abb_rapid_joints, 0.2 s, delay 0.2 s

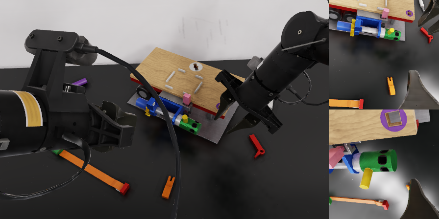R joints 19 104 -77 29 61 50, 337 -95 117, -2 42 -91, -70 -65 -29, 30. L joints -45 63 -59 1 45 -18, 230 88 277, 52 -49 -70, -47 -85 25, 32. Camera 14 19 567, 62 2 -78, -1 -100 -3
T_ROB_R: MoveAbsJ [18.7,104.2,-77.4,29.2,61.5,50.3], vmax, fine, tool0;
T_ROB_R: g_MoveTo 30.1;
T_ROB_L: MoveAbsJ [-45.1,62.7,-58.6,0.6,45.3,-18.5], vmax, fine, tool0;
T_ROB_L: g_MoveTo 32.4;

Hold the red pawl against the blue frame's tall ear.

T_ROB_R: MoveAbsJ [18.5,99.9,-72.6,20.1,60.0,35.8], vmax, fine, tool0;
T_ROB_R: g_MoveTo 31.3;
T_ROB_L: g_MoveTo 32.9;
